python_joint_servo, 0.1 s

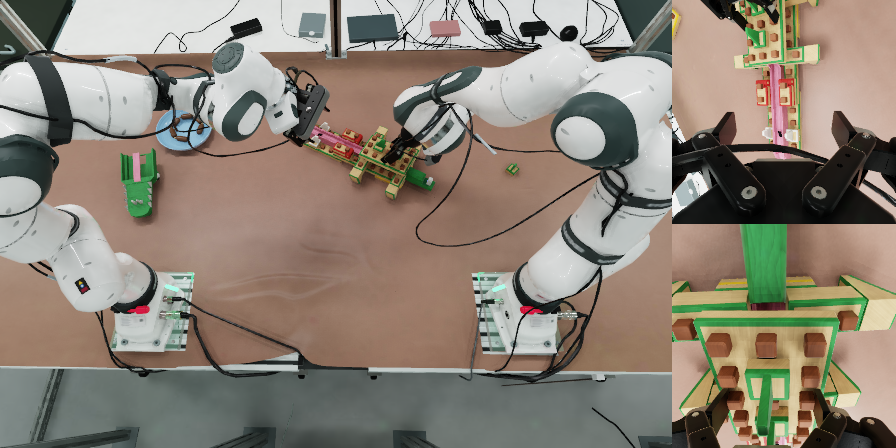R joints 27 14 13 -136 71 167 91, 440 -171 94, 15 45 -88, -87 49 11, 78. L joints -53 -2 3 -133 -13 160 84, 394 36 282, 24 -44 -87, -77 46 -44, 88. Camera -268 -27 1087, 42 2 -91, 0 -100 -2
right.servo_j([0.464, 0.243, 0.223, -2.382, 1.240, 2.919, 1.590])
right.gripper.move(0.078)
left.servo_j([-0.919, -0.041, 0.048, -2.316, -0.225, 2.789, 1.466])
left.gripper.move(0.088)

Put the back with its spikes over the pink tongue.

right.servo_j([0.491, 0.254, 0.272, -2.398, 1.356, 3.045, 1.481])
right.gripper.move(0.037)
